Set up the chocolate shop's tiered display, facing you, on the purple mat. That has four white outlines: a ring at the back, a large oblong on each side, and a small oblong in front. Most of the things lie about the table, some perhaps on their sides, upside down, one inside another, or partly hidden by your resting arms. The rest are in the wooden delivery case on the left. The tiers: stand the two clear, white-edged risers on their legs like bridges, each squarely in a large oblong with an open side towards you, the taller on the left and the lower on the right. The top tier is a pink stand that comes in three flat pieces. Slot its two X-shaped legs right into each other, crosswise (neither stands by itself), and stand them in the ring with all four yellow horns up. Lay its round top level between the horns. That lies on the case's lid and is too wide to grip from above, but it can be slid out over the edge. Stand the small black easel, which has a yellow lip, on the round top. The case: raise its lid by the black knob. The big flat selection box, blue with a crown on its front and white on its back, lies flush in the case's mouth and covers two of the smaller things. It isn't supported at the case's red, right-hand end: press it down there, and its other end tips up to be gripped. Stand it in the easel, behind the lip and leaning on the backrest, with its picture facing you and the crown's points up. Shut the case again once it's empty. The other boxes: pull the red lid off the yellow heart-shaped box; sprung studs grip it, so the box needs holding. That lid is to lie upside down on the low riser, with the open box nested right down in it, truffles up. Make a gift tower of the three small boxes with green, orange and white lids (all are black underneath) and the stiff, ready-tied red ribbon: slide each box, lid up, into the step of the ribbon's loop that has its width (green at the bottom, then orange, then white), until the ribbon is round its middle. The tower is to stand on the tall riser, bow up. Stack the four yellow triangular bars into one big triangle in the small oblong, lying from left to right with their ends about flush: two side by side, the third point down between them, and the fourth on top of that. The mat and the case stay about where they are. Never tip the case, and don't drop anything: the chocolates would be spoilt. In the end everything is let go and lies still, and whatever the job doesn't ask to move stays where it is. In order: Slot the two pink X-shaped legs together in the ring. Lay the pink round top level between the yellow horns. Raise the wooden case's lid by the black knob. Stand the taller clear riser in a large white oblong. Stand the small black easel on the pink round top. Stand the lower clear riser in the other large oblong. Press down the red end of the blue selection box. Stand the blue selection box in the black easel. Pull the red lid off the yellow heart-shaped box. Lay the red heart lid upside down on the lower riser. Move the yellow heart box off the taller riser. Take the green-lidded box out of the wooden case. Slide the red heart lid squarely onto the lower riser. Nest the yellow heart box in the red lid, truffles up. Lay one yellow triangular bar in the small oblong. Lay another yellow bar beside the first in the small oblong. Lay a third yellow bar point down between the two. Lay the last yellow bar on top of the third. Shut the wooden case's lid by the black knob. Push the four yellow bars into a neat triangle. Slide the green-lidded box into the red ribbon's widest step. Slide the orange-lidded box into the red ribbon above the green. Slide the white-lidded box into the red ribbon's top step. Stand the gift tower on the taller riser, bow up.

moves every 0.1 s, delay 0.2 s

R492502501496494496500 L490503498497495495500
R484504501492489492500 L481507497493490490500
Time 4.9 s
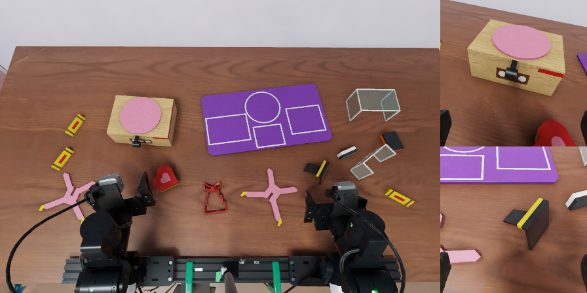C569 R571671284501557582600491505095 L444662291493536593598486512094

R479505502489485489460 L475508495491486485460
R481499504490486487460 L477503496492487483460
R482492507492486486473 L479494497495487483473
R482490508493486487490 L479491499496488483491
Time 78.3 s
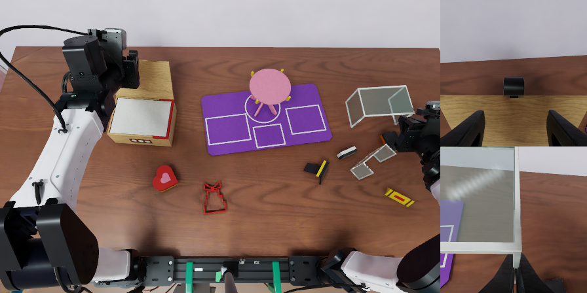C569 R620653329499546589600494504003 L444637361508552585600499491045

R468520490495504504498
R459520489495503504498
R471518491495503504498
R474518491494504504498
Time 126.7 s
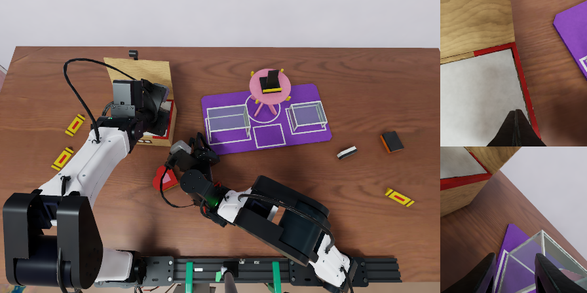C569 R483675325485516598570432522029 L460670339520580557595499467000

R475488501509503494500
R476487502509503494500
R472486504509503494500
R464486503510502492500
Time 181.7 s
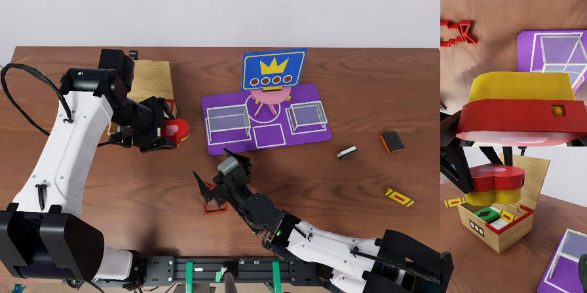C569 R494652299438515577578499563091 L473646315550586505490501599068

R466496520501487501500
R467496520501487501500
R476497515501490501500
R486497509501494501500
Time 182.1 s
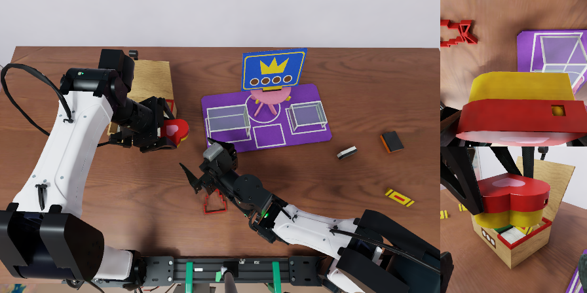C569 R484652305429515569570500572091 L473646315550586505490501599068

R492497506501497500500
R490497511
R487498515
R485500518
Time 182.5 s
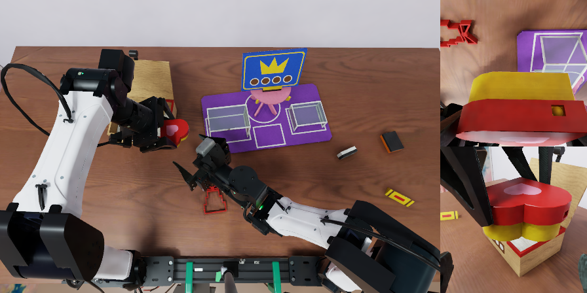C569 R481652306424514564565501576091 L473646315550586505490501599068

R486502518
R490501515
R491501515
R491502515
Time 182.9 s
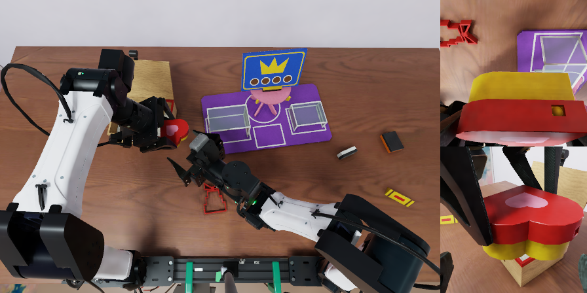C569 R477651309424513564564500577091 L473646315550586505490501599068

R490503516
R493503513
R493503513
R492502514
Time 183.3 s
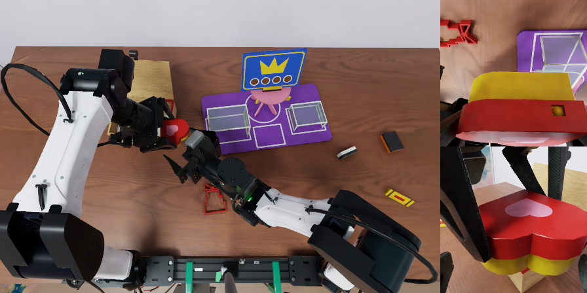C569 R475651310424513564564500577091 L473646315550586505490501599068

R491503516
R493503514
R495503512
R497503511
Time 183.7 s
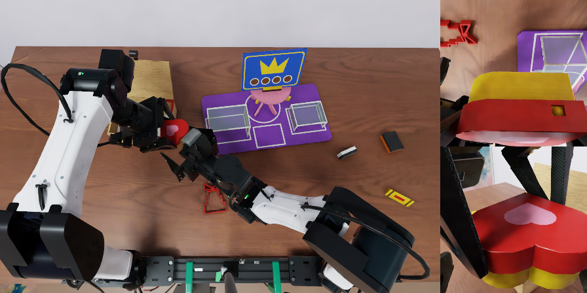C569 R473651312424513564564500577091 L473646315550586505490501599068

R497503510
R498503510
R498502510
R499502508
R499501505
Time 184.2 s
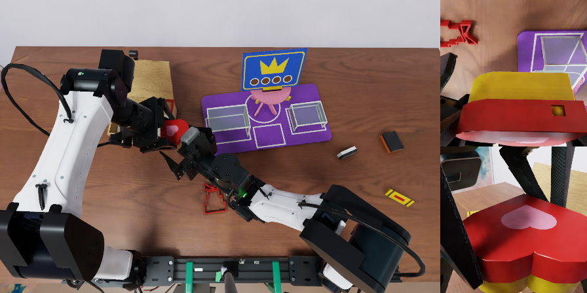C569 R472652313424514564564500576091 L473646315550586505490501599068

R499501502
hold
hold
hold
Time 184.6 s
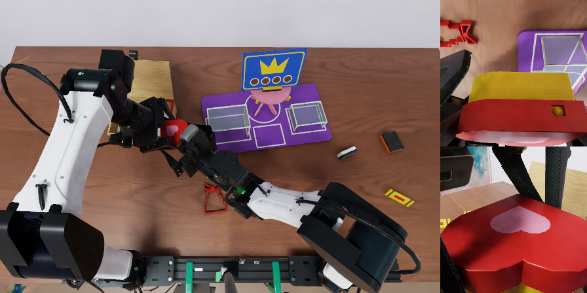C569 R472652315425514564565500576091 L473646315550586505490501599068

R500500500500500501460
R500500500500500501460
R499498500500499501460
R499495499500499502460
R499495499500500502460
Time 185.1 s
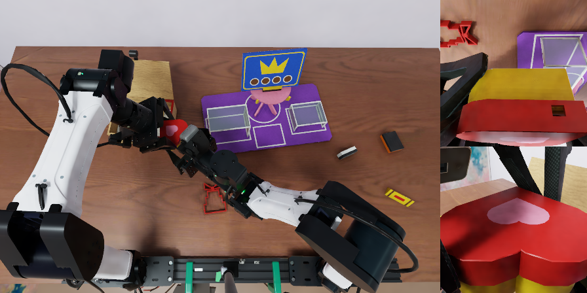C569 R472654315425515564565499576072 L473646315550586505489501599068

R499495499501500502460
R500495499
R500496499
R500497499
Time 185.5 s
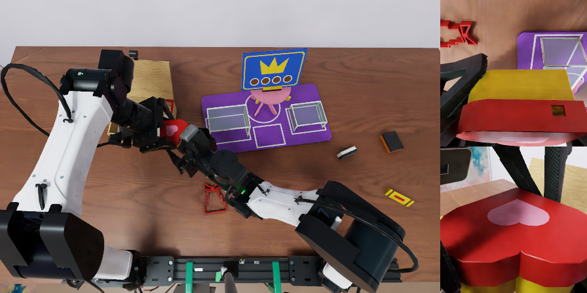C569 R472653315425515564565499576072 L473646315550586505489501599068

R500497499
R500497500
R500497500
R500497500
R500497500
R501498500
R501498500
R500498500
R500498500
R500498500
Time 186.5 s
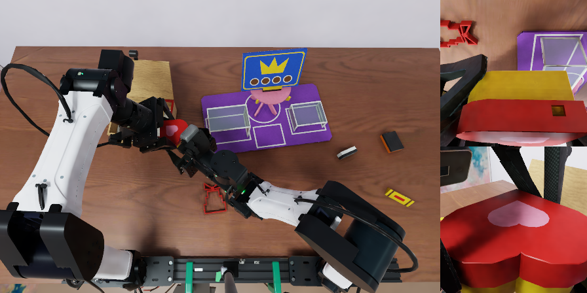C569 R472653315425514564565499576072 L473646315550586505489501599068

R500500500 L500495500
R500501500 L500491500
R500503500 L499486501
R500508500 L499484501
R500513500498500498490 L500483501
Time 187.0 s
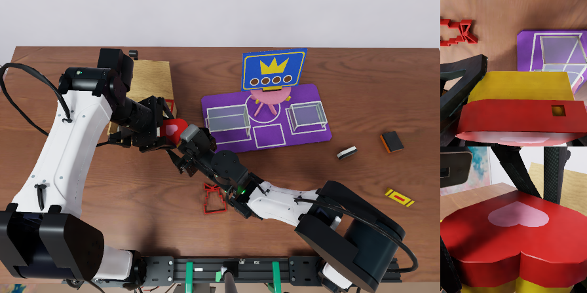C569 R472652315424512564565499576072 L473645315550586505489501599068

R501519500497500496490 L501483501
R501524500496500495490 L501483502
R501527500495500494490 L501482503
R501530500495500493490 L500483503
